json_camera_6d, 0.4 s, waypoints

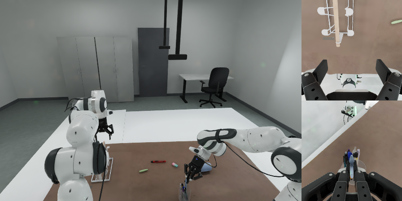R 228 505 983, -57 80 -21, -66 -29 69, 9. L -324 271 1072, 5 97 22, 99 -7 11, 88. Camera 976, 0 -93 -36
{"right": {"position": [0.228, 0.505, 0.983], "rotation": [-0.494, -0.530, -0.690, -0.661, -0.287, 0.693], "gripper": 0.009}, "left": {"position": [-0.324, 0.271, 1.072], "rotation": [-0.120, -0.211, 0.970, 0.992, -0.071, 0.107], "gripper": 0.088}}

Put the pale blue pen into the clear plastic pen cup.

{"right": {"position": [0.230, 0.524, 0.985], "rotation": [-0.484, -0.526, -0.699, -0.660, -0.304, 0.687], "gripper": 0.000}, "left": {"position": [-0.324, 0.271, 1.072], "rotation": [-0.120, -0.211, 0.970, 0.992, -0.071, 0.107], "gripper": 0.088}}
